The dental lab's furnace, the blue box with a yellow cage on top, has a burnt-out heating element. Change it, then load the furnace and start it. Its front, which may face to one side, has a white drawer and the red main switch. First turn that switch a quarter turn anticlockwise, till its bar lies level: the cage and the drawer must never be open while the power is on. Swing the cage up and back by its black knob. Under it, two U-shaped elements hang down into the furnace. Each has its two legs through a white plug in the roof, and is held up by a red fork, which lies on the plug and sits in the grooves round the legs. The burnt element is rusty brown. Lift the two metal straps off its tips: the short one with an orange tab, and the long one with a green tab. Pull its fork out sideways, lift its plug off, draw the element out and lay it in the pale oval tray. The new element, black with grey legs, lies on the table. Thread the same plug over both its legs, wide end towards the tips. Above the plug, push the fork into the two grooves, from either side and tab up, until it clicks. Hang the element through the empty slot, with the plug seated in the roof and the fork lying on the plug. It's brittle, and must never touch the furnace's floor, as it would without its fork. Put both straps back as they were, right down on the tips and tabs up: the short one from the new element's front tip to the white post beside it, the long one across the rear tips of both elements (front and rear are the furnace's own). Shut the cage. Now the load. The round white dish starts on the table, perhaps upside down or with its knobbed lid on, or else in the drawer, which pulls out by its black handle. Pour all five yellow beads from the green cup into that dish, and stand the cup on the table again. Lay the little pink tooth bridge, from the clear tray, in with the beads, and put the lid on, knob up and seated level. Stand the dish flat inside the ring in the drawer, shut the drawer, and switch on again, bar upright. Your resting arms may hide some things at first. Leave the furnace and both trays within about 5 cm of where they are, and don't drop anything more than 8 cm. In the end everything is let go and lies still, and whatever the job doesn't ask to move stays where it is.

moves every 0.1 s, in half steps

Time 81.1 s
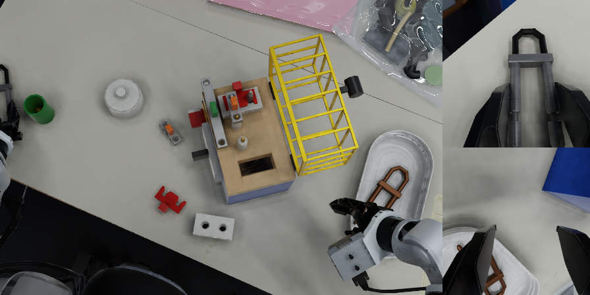C575 R544715278458586529448451570054e557669225 L397735334484547587598501518039e407699251

R439478502488510530500 L503478497500502500490
R432476500485510534500 L503452497500506500490
R444478500487508528500 L504454499
R441476501487510528500 L512448498506516498490
R434472502487512533500 L521450488508530499490
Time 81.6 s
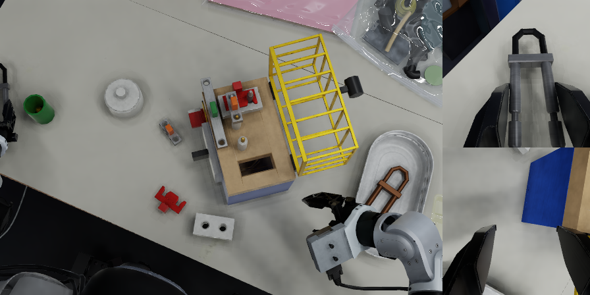C575 R532711278443578525464448578054e557669225 L397729333487548587599502514039e404695249

R445476502488508526500 L517456489506526500490
R441476503487508528500 L527452492510528498490
R434474506485510534500 L532450490513534499490
R443478502487508528500 L524460491511526500490
R440474506486510531500 L531458490511528500490
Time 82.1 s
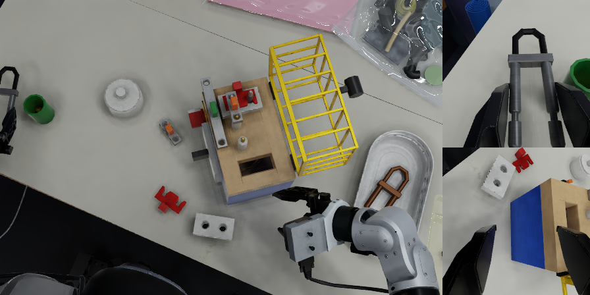C575 R518706279428566522482451585054e557669226 L403722328509545589599501489039e401689243

R431472509485510534500 L539456485511534502490
R445476506489508528500 L530464489510528503490
R443476509487508528500 L534464487511530502490
R436472512483512534500 L542462482511536502490
R423468517480512542500 L552462474511542502490
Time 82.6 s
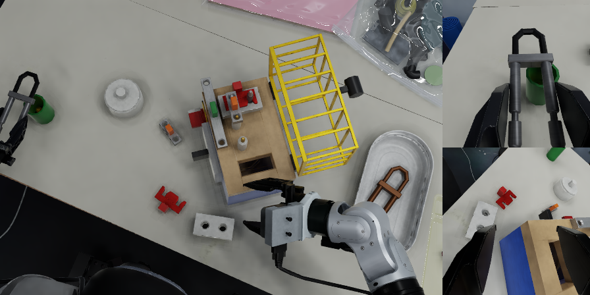C575 R505701282416550523500458591054e557671229 L412717323531541586593503465039e399686239

R421466517478512543500e492534524 L558460473511544502490
R423466523478512543500 L560462471511544502490
R426464526480514542500 L560466471511544502490
R455472517487508527500 L561468468511544502490
R479482508494504513500 L561472468511544502490
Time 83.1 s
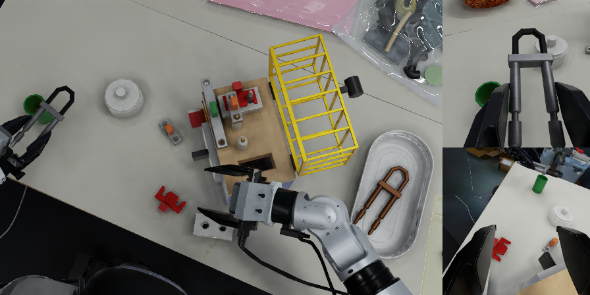C575 R491696287408530524517474595054e554678234 L426711316558537573576507436039e399683237

R496488501 L560474466511544502490
R496490500 L560476466511544502490
R495490498 L562480466510544503490
R495490498 L564480465510544503490
R496492500 L564480465509544501490
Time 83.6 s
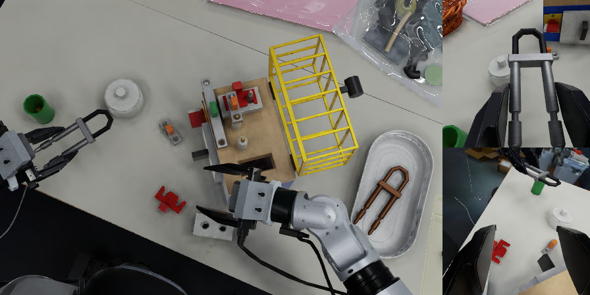C575 R490695287408529525517474595054e554678234 L440707308579534551550513414039e398682239

R497496499 L561482464509544501490
L561484464509544501490
L561484464507544502490
L561484464507544502490
L561484464507544502490
